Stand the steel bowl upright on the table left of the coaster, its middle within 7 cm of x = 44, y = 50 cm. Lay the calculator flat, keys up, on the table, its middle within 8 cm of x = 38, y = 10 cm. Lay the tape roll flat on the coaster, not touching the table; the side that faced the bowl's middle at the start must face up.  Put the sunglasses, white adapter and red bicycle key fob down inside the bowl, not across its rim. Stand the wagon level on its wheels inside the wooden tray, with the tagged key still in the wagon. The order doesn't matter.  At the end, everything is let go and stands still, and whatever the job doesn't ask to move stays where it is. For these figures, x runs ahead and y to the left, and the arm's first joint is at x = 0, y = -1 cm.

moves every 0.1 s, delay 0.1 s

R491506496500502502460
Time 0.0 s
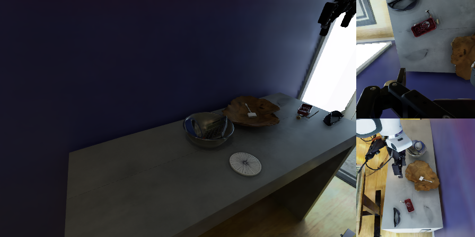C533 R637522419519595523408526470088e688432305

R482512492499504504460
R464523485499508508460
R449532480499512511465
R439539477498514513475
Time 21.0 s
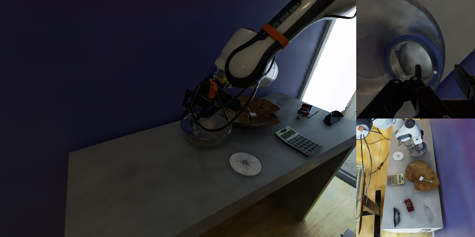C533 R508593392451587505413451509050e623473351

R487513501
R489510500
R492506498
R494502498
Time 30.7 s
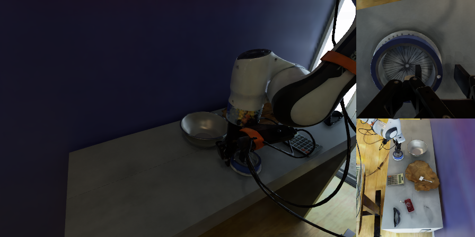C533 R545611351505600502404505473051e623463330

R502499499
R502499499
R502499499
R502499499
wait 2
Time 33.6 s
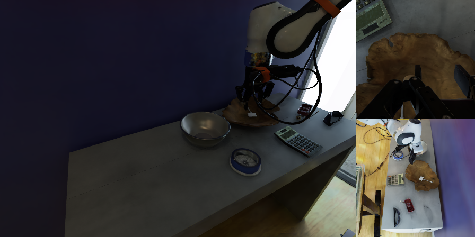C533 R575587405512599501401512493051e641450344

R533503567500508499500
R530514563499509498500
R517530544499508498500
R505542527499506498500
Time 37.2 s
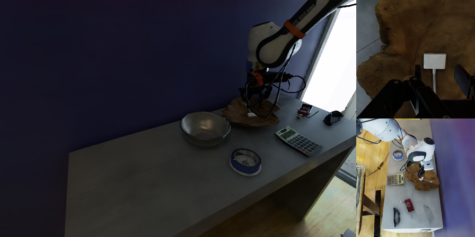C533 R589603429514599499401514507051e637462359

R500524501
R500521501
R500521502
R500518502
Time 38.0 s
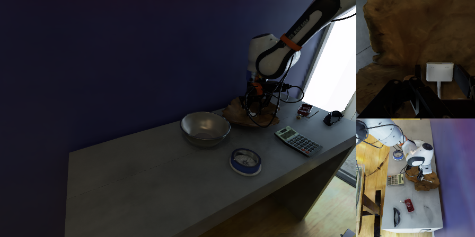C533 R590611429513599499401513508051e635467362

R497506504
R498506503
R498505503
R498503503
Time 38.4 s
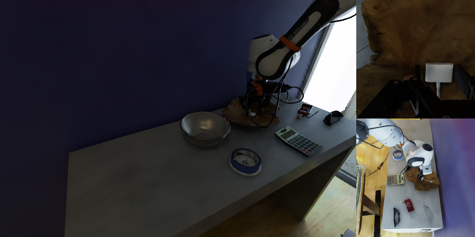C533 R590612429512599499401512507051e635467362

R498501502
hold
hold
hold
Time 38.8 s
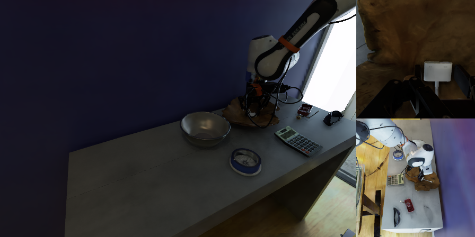C533 R589613430512599499401512506051e635468362

hold
R501501499500500499460
R501501499500500499460
R501501499500500499460
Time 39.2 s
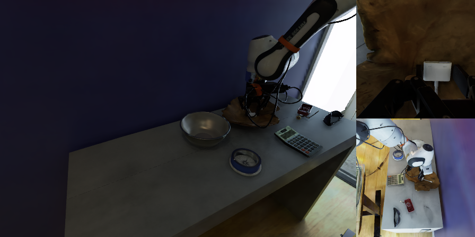C533 R589613430512599499401512506043e635468362

R503501499500500499463
R503501499500500499464
R503501499500500499464
R503501499
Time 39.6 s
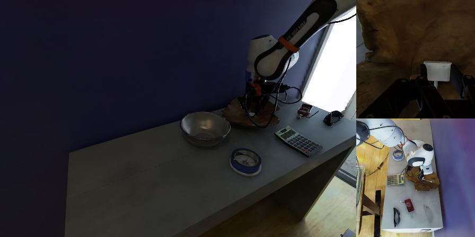C533 R588613430512599499401512506037e635468362

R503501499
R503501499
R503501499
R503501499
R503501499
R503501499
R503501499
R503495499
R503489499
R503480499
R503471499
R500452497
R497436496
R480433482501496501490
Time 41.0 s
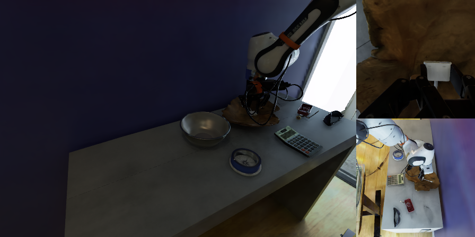C533 R589609430513599498401513506037e636466361

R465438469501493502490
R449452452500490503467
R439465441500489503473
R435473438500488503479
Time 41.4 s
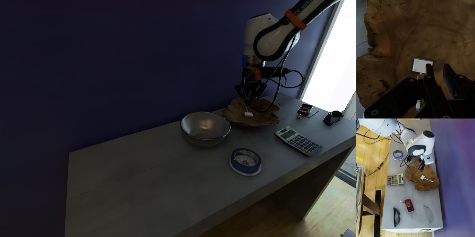C533 R575593421510600499401510497015e637459355

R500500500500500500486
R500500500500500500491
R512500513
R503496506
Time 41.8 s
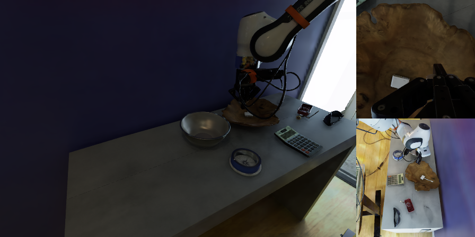C533 R570594415510600498401510494000e636459352

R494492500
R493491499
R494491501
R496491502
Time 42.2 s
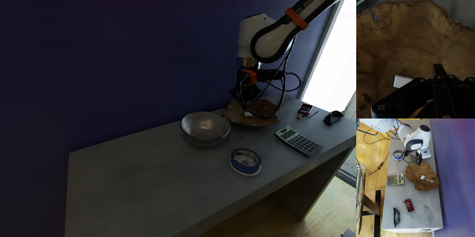C533 R570595415510599498401510494000e636459353

R498492502
R500494501
R501496500
R502498499
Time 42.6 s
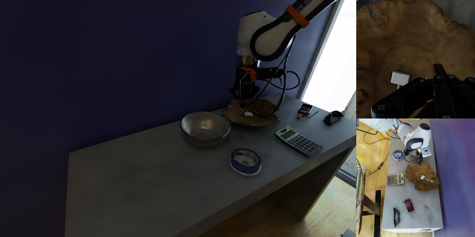C533 R569593416509600499401509493000e637459353

R503500498
R503501497
R502501497
R502501497
R502501498
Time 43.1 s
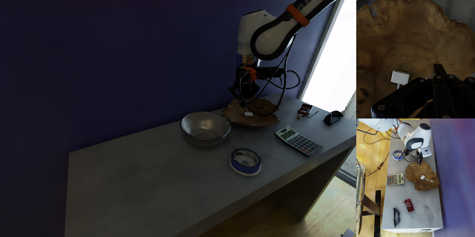C533 R569593416509600499401509493000e637458353

R502500498
hold
hold
hold
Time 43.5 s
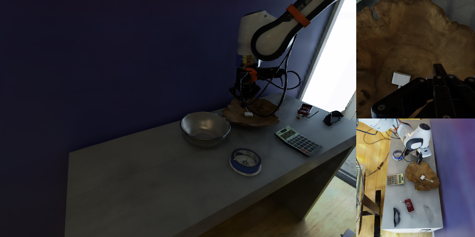C533 R569593415509600499401509494000e637458353

hold
hold
hold
hold
R508501510501504502540
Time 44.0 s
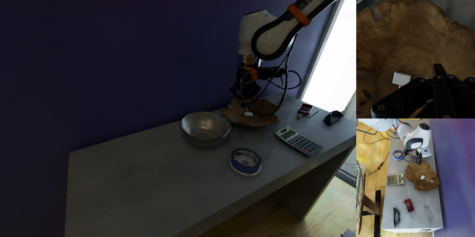C533 R570592415509600499401509494000e637458353

R517501519501508504540
R528501532502513506540
R536501541502517508538
R536500539502517509527
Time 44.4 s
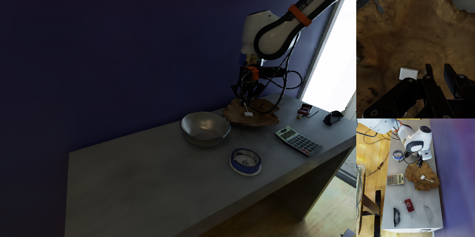C533 R574593421507600499400507501028e639457355

R531500534502516509518
R518500520501510507508
R507499509501505505500
R498499502501502503500
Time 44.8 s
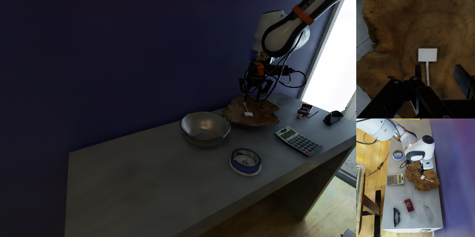C533 R584593431501600500401501516050e644456358

R495500500
R495500500
R496500500
R497501500
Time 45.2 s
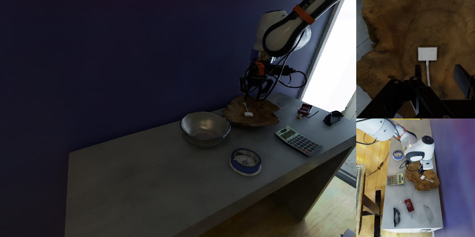C533 R584593431499600501402499517050e644456358

hold
hold
R501500502
R501500502
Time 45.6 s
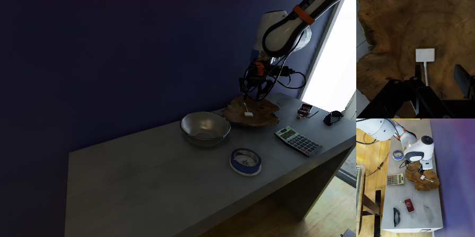C533 R583593431498600501402498518050e644456358

hold
hold
hold
hold
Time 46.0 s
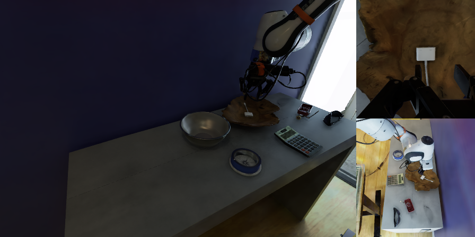C533 R584593431498600501402498517050e644456358

R501511501499499500500
R503522501499498500500
R505533502499497499500
R506542503499497499500
R504541504
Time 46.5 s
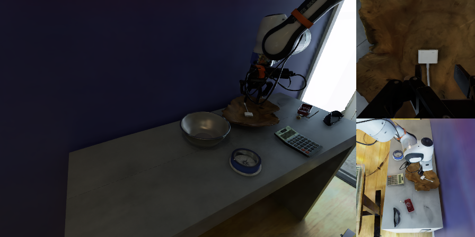C533 R585598431499600501401499515050e642458359

R501536504
R498530505
R495525505
R493523506
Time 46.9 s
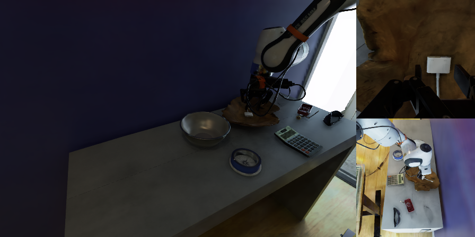C533 R587606430500600501401500514050e640462362

R493523507
R493520507
R493517507
R493513506
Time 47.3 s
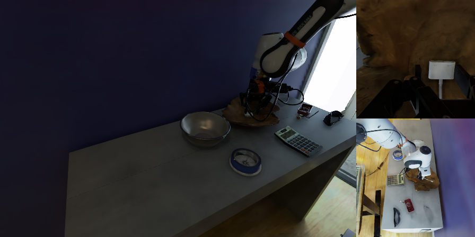C533 R587611430500600501401500514050e639465363

R492509506
R493508505
R493507505
R493507505
R494507505
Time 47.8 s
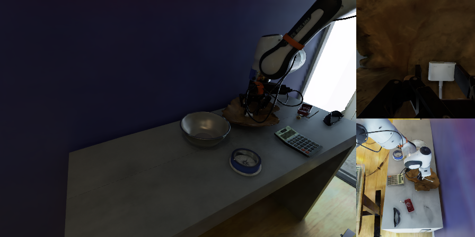C533 R587612431500600501401500514050e639466364

R495506505
R497505504
R498503503
R500500500
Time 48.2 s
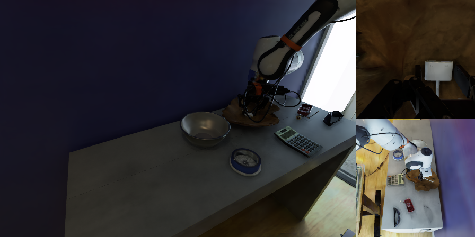C533 R586613432499600500401499514050e639467365

hold
hold
hold
R501500499500500500460
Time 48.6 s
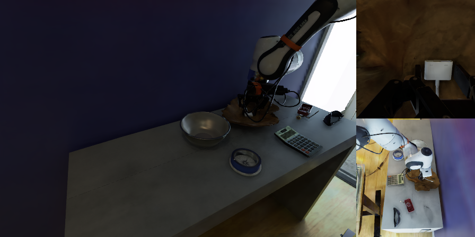C533 R585613432499600500401499514050e639467366

R501500499500500500460
R501500499500500500460
R502501499500500500463
R502501499500500500464
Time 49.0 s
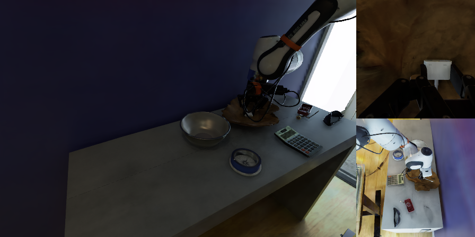C533 R585613432498600500401498514037e639467366

R502501499500500500464
R502501499
R502501499
R502501499
R502501498
R502501498
R502501498
R502501498
R502501498
R502501498
R502501498
R502501498
R502501498
R502495498
R502489498
R502479498
R502470498
R500452497
R498436494
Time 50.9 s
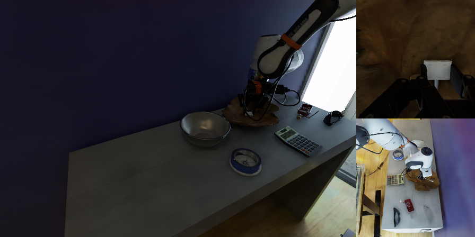C533 R585611433498600501401498514037e639466365

R483434479499496498490
R469438465499492498490
R452452449500489497490
R441465439500487497490
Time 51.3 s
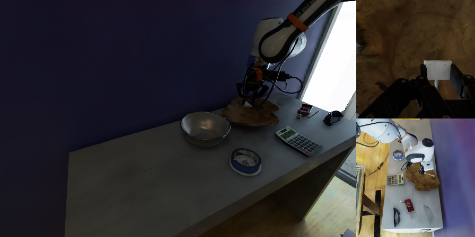C533 R578597429497600500400497509037e642459360

R438474437501488497490
R439477441501488497490
R439476446501488497490
R437474449501488497490
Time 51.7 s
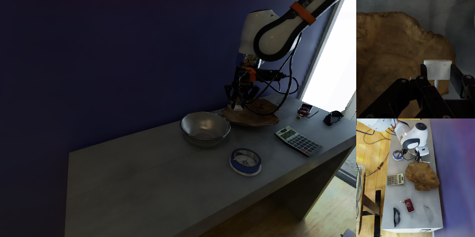C533 R560591409497600499400497494037e638457352

R433474450501488497490
R430476450502488497490
R433488455502487497490
R437500459502487497490
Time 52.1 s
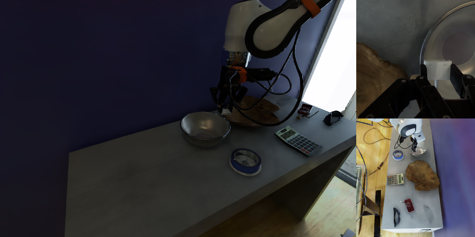C533 R541585391497600498402497480037e633458347

R456516476502490497490
R473527492503492497490
R487522504503496497490
R492511509503498498490
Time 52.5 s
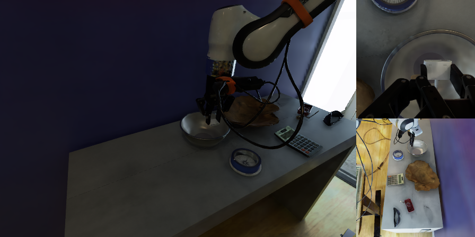C533 R530591380499600497405498469037e627464345

R491499509503499499490
R491491508503499500490
R492489508503499500490
R493490507503499499490
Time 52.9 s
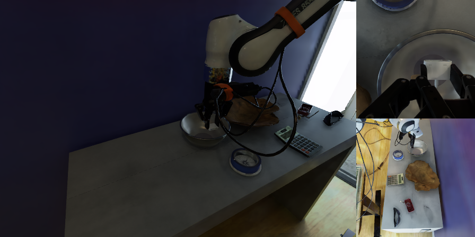C533 R529594381500600498405499468037e625467346

R495492505
R498496502
hold
hold
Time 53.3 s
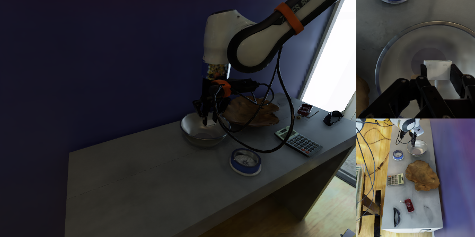C533 R527591382500600500406500466037e625467346

R501502498
hold
hold
hold
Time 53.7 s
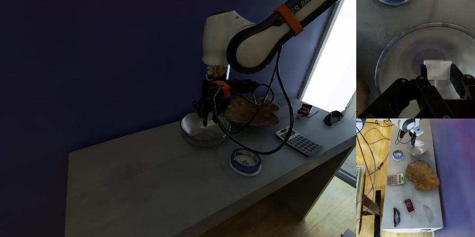C533 R528592382501600500406501467037e624467345

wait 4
R500509500
R499519500
R498529500
R496535501
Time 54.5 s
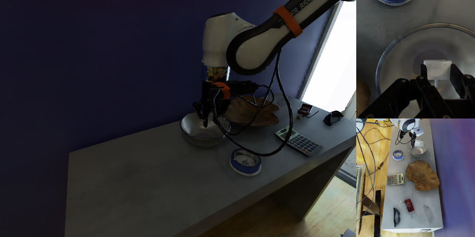C533 R529595382502600499406502467037e623469346

R493536502
R492534503
R492528503501500503490
R492522503501500503490
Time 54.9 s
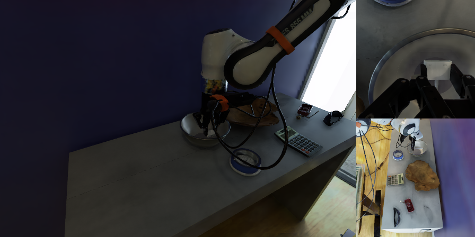C533 R529604381503600499406502467037e621474347

R492518503501500503490
R493515503
R493515503
R494516502
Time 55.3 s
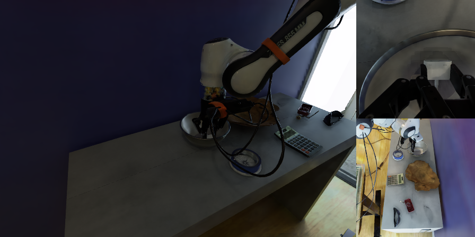C533 R528609381503600499406502467037e619477347

R494512502
R494508502
R494504503
R494502503
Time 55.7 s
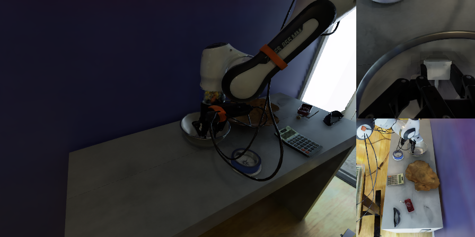C533 R528612381503600499406502467037e618479348

R495502502
R496502502
R498502501
hold
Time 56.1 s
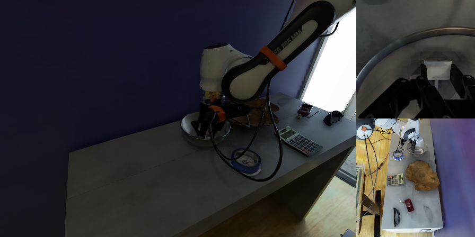C533 R527612382501600500406501467037e618480348

hold
hold
hold
R501499500500500500514
